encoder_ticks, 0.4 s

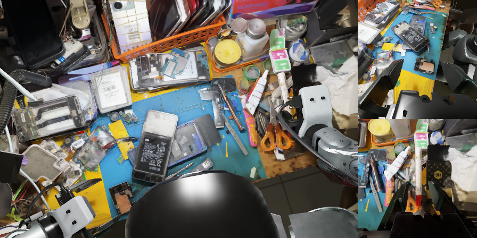R joints 26 -76 -7 -39 92 23 -32, 195 -256 56, 59 -6 -80, -10 -99 0, 39. L joints 55 70 24 -27 -31 -16 -50, 107 168 75, 24 -75 -61, -95 -30 -1, 76. Camera 116 18 707, 18 -4 -98, -23 -97 0
2341,1187,1972,1608,3091,2310,1687,39,2671,2849,2316,1740,1692,1865,1485,76

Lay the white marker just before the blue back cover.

2337,1187,1969,1611,3087,2303,1687,38,2675,2849,2319,1740,1691,1866,1483,76
